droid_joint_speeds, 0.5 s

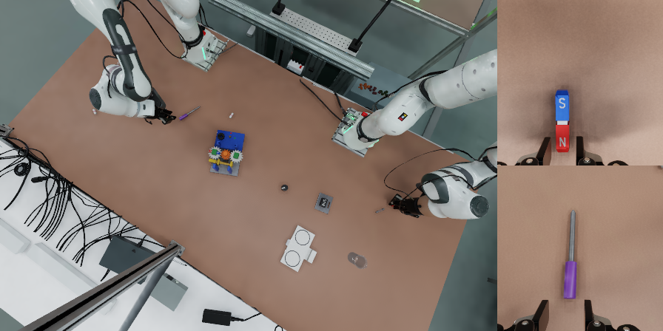R joints -14 17 27 -127 9 121 -151, 422 -378 81, -42 17 -89, 37 93 0, 36. L joints 77 11 -20 -156 8 167 -118, 236 845 16, 0 1 -100, 24 97 1, 26. Camera 594 201 971, -16 -10 -98, -51 86 -1

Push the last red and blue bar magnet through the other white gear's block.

[0.00, 0.00, 0.00, 0.00, 0.00, 0.00, 0.00, 0.60, 0.00, 0.00, 0.00, 0.00, 0.01, 0.01, 0.00, 1.00]
